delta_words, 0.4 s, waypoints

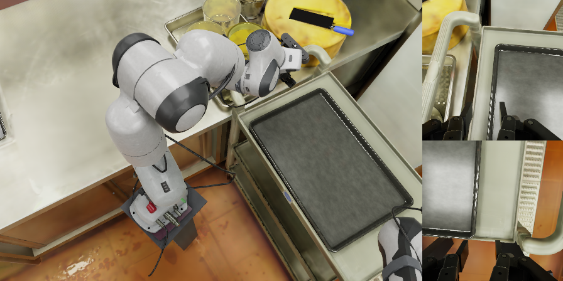R 530 972 91, -1 100 2, 54 2 -84, 40. L 277 962 682, 43 87 25, 54 -3 -84, 39. Camera 1284, 0 91 41, 100 0 0

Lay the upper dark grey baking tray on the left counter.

R left 48 down 123 away 25 tipnear 5 cw 4 tipleft 7 close 1 L right 150 down 129 away 69 tipaway 2 cw 4 open 1
